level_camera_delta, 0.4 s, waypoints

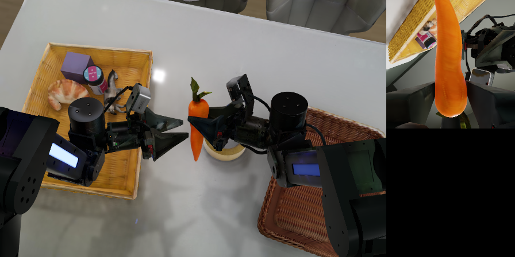R 8 700 286, -91 22 36, -41 -62 -66, 37. L -26 719 266, 97 15 17, -23 62 75, 51. Camera 895, 0 94 35, 100 0 0

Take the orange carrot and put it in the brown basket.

R524498489499499496483 L449500502506505509501
